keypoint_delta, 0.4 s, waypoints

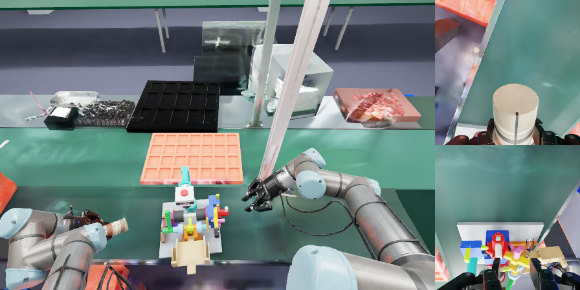R 111 811 442, -69 70 -16, 17 -6 -98, 41. L -411 844 350, 39 87 29, -41 -12 90, 48. Camera 974, 0 73 68, 100 0 0

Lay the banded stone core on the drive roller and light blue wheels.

R500500500501500496499500505 L652483501548496446498490515
